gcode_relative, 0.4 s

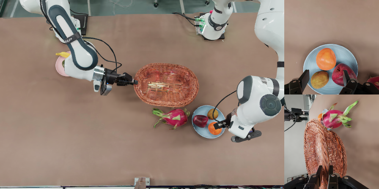R 475 -24 198, 5 89 -45, -4 -44 -89, 13. L 704 426 153, 0 -3 -100, 28 -96 3, 66. Camera 862 33 1045, -35 -2 -94, 1 100 -2

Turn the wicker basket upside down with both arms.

T1 G91 G1 X43.1 Y-80.8 Z3.3 A0.2 B0.1 C6.1 S0.0
T2 G91 G1 X-50.2 Y-89.0 Z28.3 A-24.2 B-6.7 C1.4 S66.3
